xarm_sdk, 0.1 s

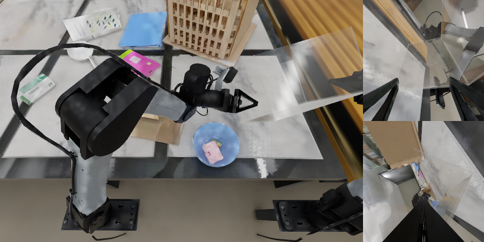R 383 -423 156, 51 80 -32, -40 -10 -91, 0. L 313 -124 132, -1 -99 -14, -62 -10 78, 98. Camera 2 77 556, 50 0 -87, 0 -100 0
right.set_servo_cartesian([382.8, -422.9, 156.5, -109.1, 15.4, -38.1])
right.set_gripper_position(0)
left.set_servo_cartesian([313.2, -124.4, 132.5, 100.1, -37.7, -7.1])
left.set_gripper_position(848)

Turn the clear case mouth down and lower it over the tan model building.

right.set_servo_cartesian([372.1, -389.1, 157.7, -113.9, 29.9, -38.9])
left.set_servo_cartesian([315.8, -138.2, 165.6, 95.8, -29.7, -2.9])
left.set_gripper_position(850)
